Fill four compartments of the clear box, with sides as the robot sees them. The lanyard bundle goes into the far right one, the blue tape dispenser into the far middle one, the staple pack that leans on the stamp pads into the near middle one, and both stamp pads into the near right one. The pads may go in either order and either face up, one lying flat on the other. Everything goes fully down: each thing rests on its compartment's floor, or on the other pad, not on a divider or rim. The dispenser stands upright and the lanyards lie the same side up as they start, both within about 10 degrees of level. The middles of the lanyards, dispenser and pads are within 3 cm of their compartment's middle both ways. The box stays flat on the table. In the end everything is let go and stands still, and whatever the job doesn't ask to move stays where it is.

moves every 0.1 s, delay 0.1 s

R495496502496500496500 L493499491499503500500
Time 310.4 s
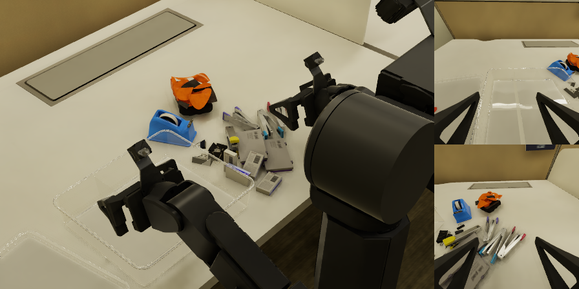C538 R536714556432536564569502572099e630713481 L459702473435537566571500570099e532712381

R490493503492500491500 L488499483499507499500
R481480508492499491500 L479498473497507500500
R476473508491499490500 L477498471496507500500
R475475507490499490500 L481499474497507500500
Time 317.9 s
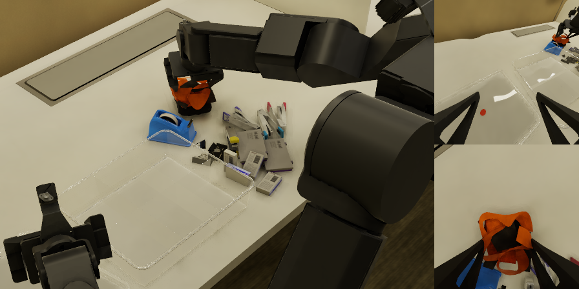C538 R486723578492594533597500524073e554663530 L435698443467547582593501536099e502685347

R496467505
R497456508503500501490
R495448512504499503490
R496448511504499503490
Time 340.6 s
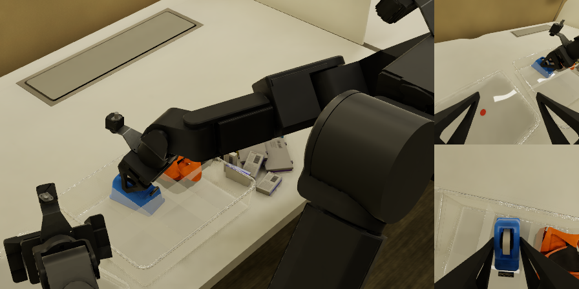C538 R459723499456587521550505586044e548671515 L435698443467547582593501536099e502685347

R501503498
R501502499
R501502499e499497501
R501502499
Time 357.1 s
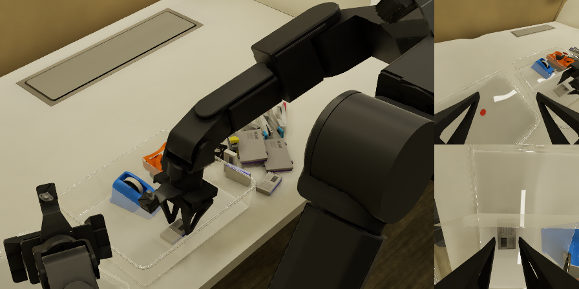C538 R482731478487598486425500567041e546652527 L435698443467547582593501536099e502685347

R498490499
R495481500
R495465499
R494451499
R498445505499497503500
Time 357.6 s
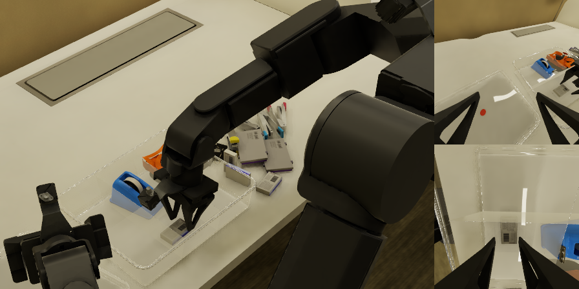C538 R482726477490599486425501566041e546650528 L435698443467547582593501536099e502685347

R505449514500496502500e513477523
R515469530501493501525e520482528
R519486536500489501525
R518493536501491500513
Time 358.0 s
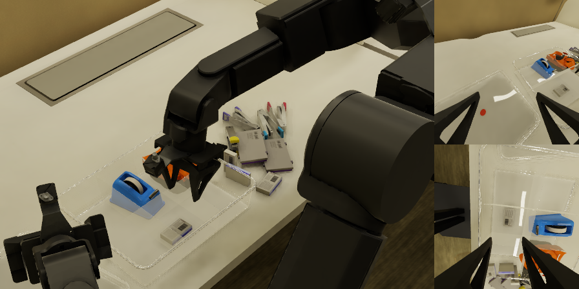C538 R485711480490598485418500557058e549642535 L435698443467547582593501536099e502685347

R519496536502491499500
R521496535502489500500
R519497537503490500500
R521497539503490499500
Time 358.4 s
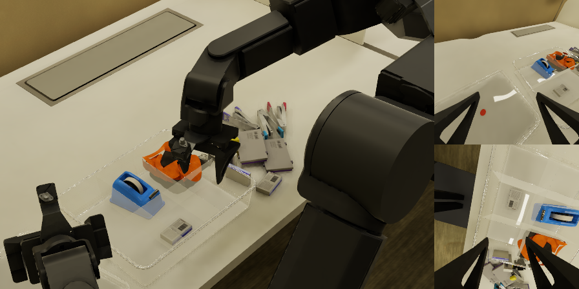C538 R493710491494598484409501542065e555638541 L435698443467547582593501536099e502685347

R520496539503489500500
R519496538503491500500
R520496539503492500500e523494517
R521496538502490500500e524496516
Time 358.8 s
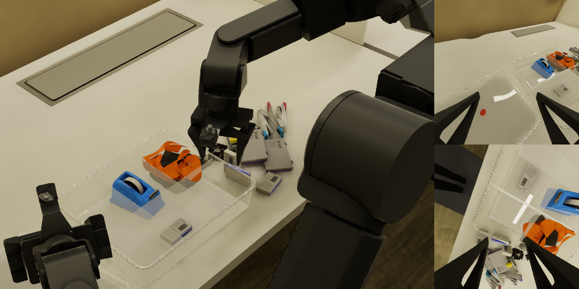C538 R502711503498599486403501524065e562635547 L435698443467547582593501536099e502685347

R519495535500491500500
R518495536501492500500
R519496536502491500500
R518495535501492501500
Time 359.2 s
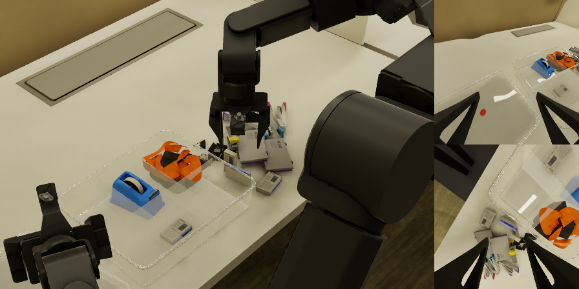C538 R511711514502599488400503504065e569635551 L435698443467547582593501536099e502685347

R515501531500494501500
R516510526500494500500
R512519514
R505519507498503500500e505504502
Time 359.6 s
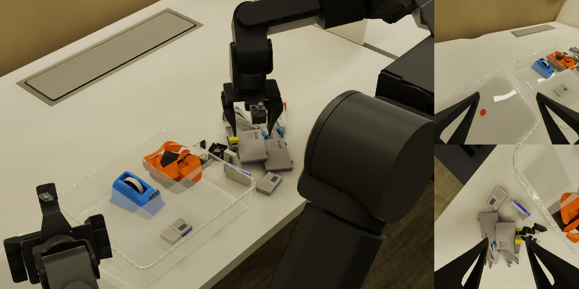C538 R517714524504600491401503490065e575639554 L435698443467547582593501536099e502685347

R502515507e499493501
R504505512
R500502509
R500505508
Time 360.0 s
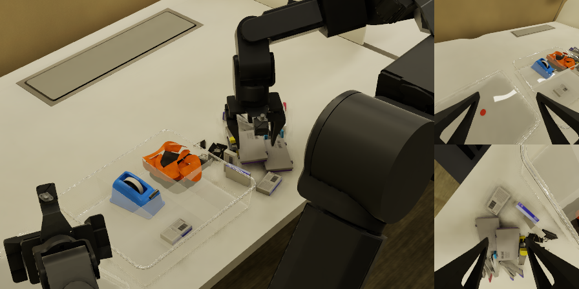C538 R518720524504599489400503491065e575641553 L435698443467547582593501536099e502685347

R500506506e496488500
R501507504e495486500
R503504509503499499500
R496500505
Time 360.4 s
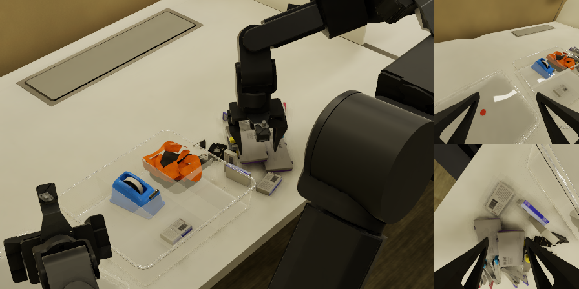C538 R520725525505599489400504492065e574640553 L435698443467547582593501536099e502685347

R496501503
R497501502
R497498501e495491499
R497498500e495491499
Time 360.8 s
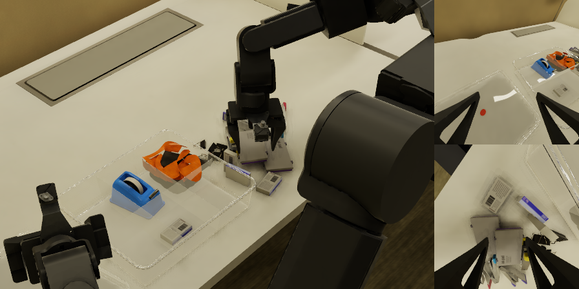C538 R519726526503599490400503493065e574639553 L435698443467547582593501536099e502685347

R499496503
R495493503
R496494502
R497496502
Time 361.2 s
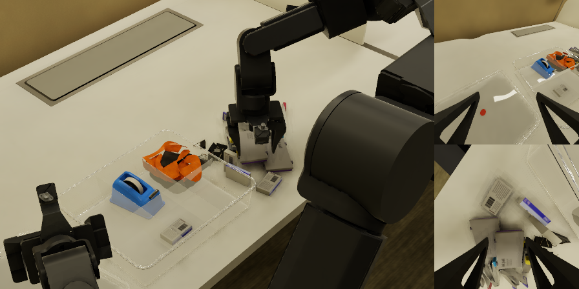C538 R519726526504599490400503493065e573638553 L435698443467547582593501536099e502685347

R498497501
hold
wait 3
R499503498496499500500
R499506496492498499500
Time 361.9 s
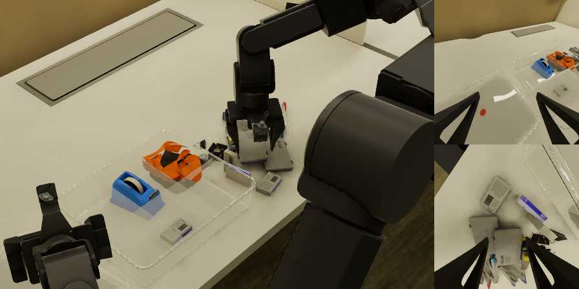C538 R518725526503599489400502492065e573638553 L435698443467547582593501536099e502685347

R500509500496500499500
R500511501
R502510499e494499497
R503512498e494500497
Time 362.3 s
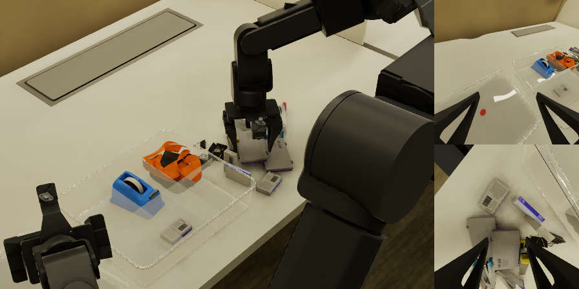C538 R517727525502599484400501491065e572638552 L435698443467547582593501536099e502685347

R506512500
R501508503
R502507502
R502505501
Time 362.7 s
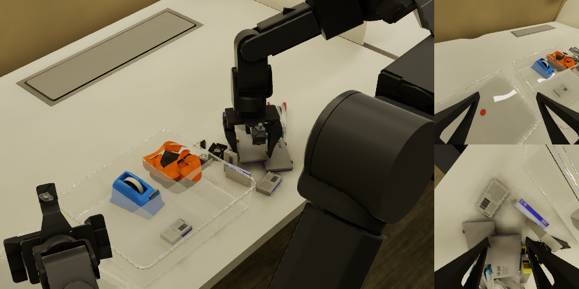C538 R517729525503598483400502491065e570638552 L435698443467547582593501536099e502685347

R502504500
R503505500
R503505500
R503505501
R502503501
R502503500
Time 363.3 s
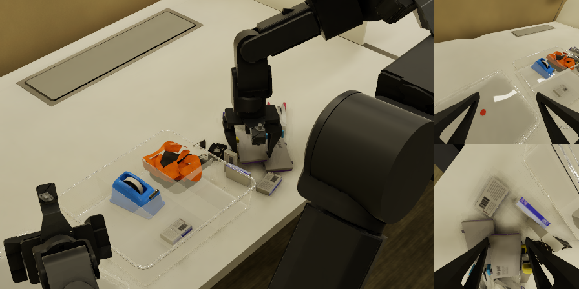C538 R517730525503599484400502491065e570638552 L435698443467547582593501536099e502685347

R502502499
R502502499
R501502499
hold
hold
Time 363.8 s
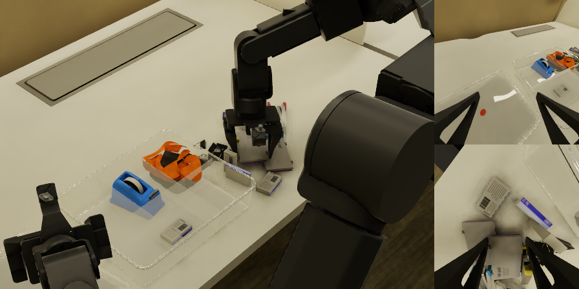C538 R517730525504599483400502491065e570638551 L435698443467547582593501536099e502685347

hold
hold
R500500500500500500479
R500500500500500500479
R500500500500500500489
